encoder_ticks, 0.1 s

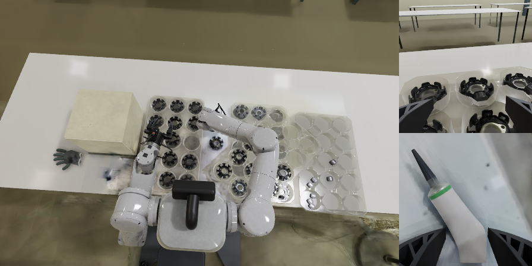R joints -6 -73 -24 -75 162 2 -74, 477 -95 19, 19 -27 -94, -40 -90 17, 42. L joints 113 -80 -92 -124 -8 26 -7, 459 199 127, 95 -16 -28, -17 -98 -1, 80. Camera 1 -10 1201, 35 1 -94, 7 -100 2
1977,1220,1779,1192,3891,2065,1210,42,3334,1142,999,643,1956,2343,1967,80

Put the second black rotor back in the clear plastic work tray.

1992,1228,1785,1176,3899,2066,1197,43,3334,1142,999,643,1956,2343,1967,80
